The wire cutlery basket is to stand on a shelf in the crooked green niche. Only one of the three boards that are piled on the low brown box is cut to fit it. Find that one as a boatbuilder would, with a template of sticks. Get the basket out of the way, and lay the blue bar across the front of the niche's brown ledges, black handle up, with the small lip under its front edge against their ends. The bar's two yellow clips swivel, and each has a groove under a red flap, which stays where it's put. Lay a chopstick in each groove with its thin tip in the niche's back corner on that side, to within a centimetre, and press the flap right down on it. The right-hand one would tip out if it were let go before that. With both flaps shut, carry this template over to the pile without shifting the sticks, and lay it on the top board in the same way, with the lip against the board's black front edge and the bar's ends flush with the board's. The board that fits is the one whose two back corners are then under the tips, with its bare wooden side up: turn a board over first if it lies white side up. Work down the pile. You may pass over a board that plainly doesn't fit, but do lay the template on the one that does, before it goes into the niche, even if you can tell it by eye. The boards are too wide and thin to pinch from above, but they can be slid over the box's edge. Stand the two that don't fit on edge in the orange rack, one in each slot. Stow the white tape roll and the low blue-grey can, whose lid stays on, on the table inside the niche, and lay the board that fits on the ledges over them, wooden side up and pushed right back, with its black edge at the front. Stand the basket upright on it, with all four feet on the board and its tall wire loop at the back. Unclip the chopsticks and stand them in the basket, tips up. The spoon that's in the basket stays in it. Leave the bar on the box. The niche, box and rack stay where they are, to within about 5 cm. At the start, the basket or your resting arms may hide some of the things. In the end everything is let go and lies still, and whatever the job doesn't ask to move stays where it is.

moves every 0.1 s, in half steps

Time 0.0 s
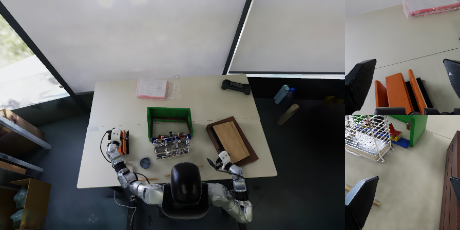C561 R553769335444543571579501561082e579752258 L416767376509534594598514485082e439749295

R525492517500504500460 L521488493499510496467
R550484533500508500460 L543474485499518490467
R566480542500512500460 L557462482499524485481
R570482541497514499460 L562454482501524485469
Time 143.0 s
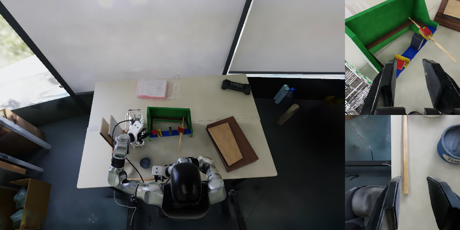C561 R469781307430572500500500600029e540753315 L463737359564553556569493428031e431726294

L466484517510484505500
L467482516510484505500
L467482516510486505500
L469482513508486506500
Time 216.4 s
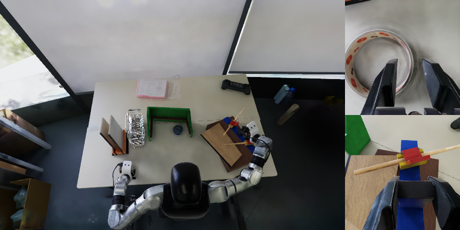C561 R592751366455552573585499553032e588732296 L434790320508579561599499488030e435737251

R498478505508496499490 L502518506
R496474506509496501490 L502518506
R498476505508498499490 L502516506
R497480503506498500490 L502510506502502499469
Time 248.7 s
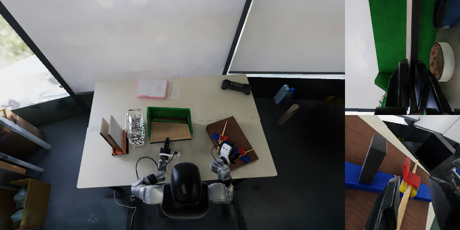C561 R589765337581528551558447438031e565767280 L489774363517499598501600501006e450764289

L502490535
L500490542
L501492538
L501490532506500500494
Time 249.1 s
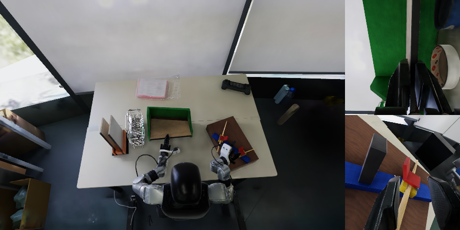C561 R589765337581528551558447438031e565767280 L489775369517499598500600501006e452763293

L501490527506500500494
L500488523506500500494
L501488521506502498494
L503488514506502498494
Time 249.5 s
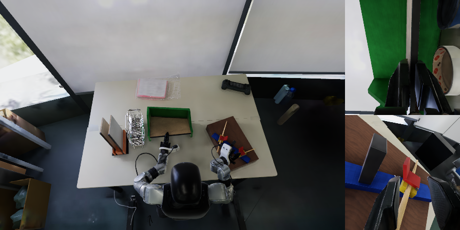C561 R589765337581528551558447438031e565767280 L488775373517498599500600502006e453763295

L503490514
L504492516
L504492516
L503492509
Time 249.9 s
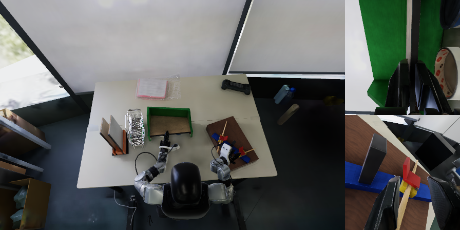C561 R589765337581528551558447438031e565767280 L488775375517497599500600503006e454763296

L504492505
L504492505
L504490505
L504492505
L504492505
L504492505
L504490505
L504490505
L504492505
L504492505
L504492505
L504492505
R512508509502498499500 L504490505502502499532
R522516520504496499500 L504492505502502499532
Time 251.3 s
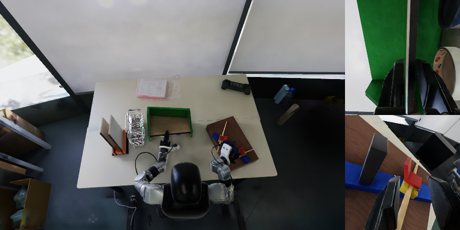C561 R590766337581528552558447438031e566766279 L488776375517498598501600502023e454763296

R532518525 L506488504504502501523
R531518527 L503488503504502501505
R534516524e507496502 L503486503
R535514521e505496502 L503488503
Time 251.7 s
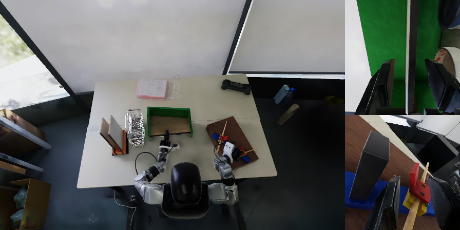C561 R595770342580528553559447439031e570764278 L488776375517498598501600502037e454763296

R526506512502502499469 L500490483
R515498505501502497469 L495492463
R505498502502500499485 L493486445508500497500
R503498501500500500489 L494478441509500495500
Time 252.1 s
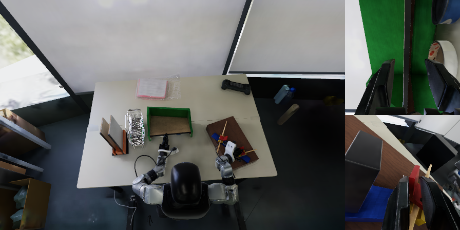C561 R597770343581527552558448438012e570764278 L486777368516499599502600501037e452764291

R503498501500500500489 L490462455515494484496
R503498501500500500489 L487452471521488476500
R504494499512502509490 L483448481525484468493
R506490498524504519490 L478450485524482466495
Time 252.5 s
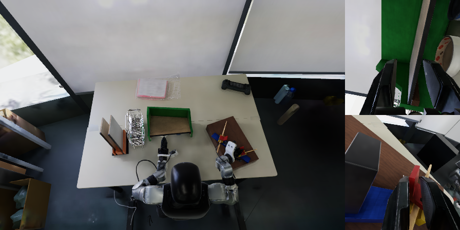C561 R597770343580528553559451436012e570764278 L483771362507488599516598511030e452766285

R507488495533504526490 L478450485523482464493
R507486495535506528490 L478450485523482464495
R509484495537506525490 L476450487521482465494
R509488495535506528495 L474450488521484465500
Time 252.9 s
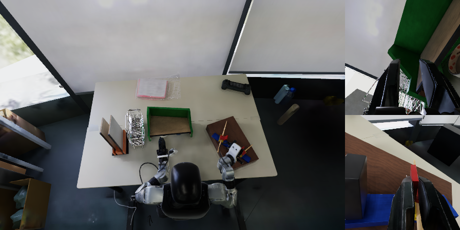C561 R598768342577529556563476426005e568766274 L479764360491477597535590525023e456768282

R509488495535506528495 L471450491521482465500
R510488492535506528495 L468450492519482464500
R510488492535506526495 L463448498516482462500
R511488490535506526495 L458448500514482463500
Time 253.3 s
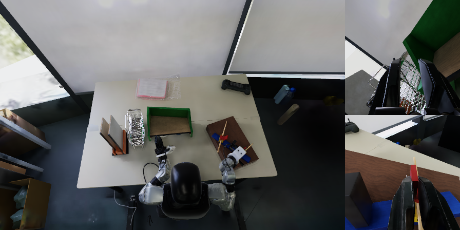C561 R599766341574529560562503422005e564767271 L472757360474472592550578538022e460770281

R511488490535506526495 L454448508512482464500
R511490490535506528495 L449444512512480464500
R511490490535506526495 L445446520508482463500
R511490490532506525495 L440448523506482464500
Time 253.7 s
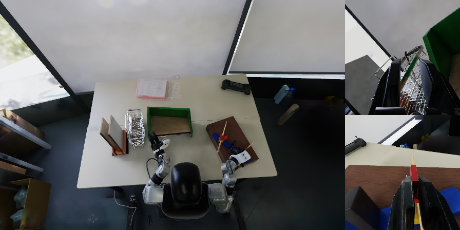C561 R600765340571529564557529423005e560768268 L463748363457476587561563548022e464770286

R509492490523504517495 L457462517504488475500
R509494490523504517495 L457464517502488476500
R510494488526506518495 L451458524501488472500
R509494490521506518495 L459462521502488476500
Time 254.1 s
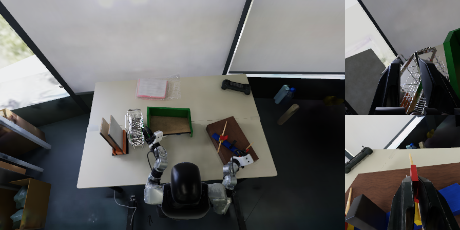C561 R601765339570527566551546427005e557769267 L454741368446483582567551554022e467768294

R509496490523506517495 L454466521499488475500
R510496488526506520495 L449464525500486470500
R509496490523504517495 L459470521500488477500
R509496490524504519495 L457480517498488475500
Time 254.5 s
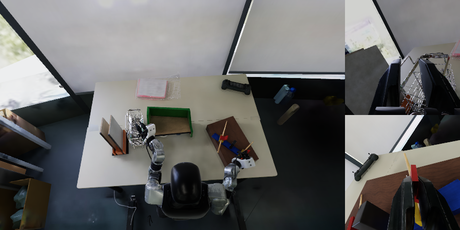C561 R602764338568526568544560433005e554769266 L446736371438493578570540560022e470763304

R510498488529506522495 L455480516497486469500
R512498485535506526495 L453484512499484462500
R512498485535506526495 L455502505497484461500
R509496490523506517495 L462518495495484462500
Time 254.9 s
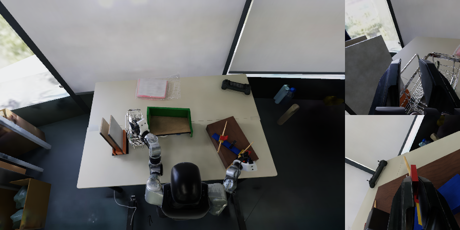C561 R604765336566523571532577445005e550770266 L437735373430510571571524566022e472757311

R506496494512504509495 L470526487495486462500
R505496496 L479536478494486466500
R505496496 L487536477496488472500
R505496496 L494526479499492479500
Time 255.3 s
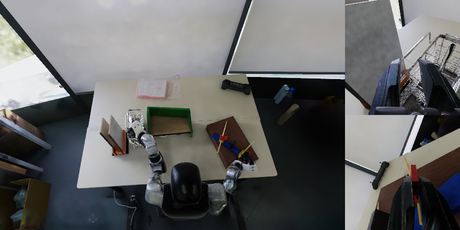C561 R604765336566523571530579447005e550770266 L433744369428530563568512572022e476756313

R503496497 L499504490502496489500
R503496497 L502500493504498492500
R503496497 L504500494504498492500
R503496497 L504500494504498492500
